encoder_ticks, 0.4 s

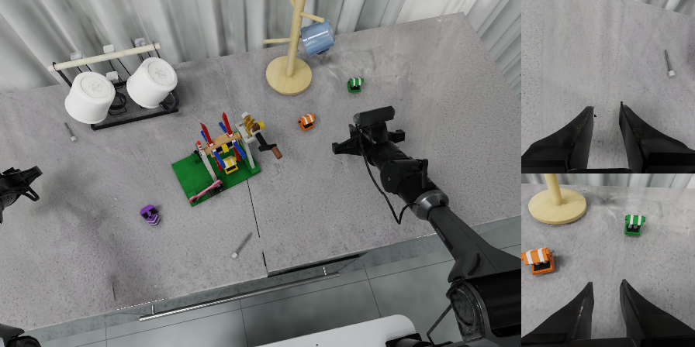R joints -4 103 -65 8 0 -9, 504 -307 69, 82 -1 -57, 2 -100 4, 26. L joints 14 113 -97 5 36 -13, 510 471 105, 61 27 -75, 41 -91 1, 25. Camera 141 -2 759, 39 -7 -92, -20 -98 -1
2007,3225,1303,2144,2047,1949,26,2212,3331,940,2110,2459,1896,25

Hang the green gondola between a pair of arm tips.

1975,3344,1120,2074,2143,2042,27,2212,3331,939,2110,2459,1900,25
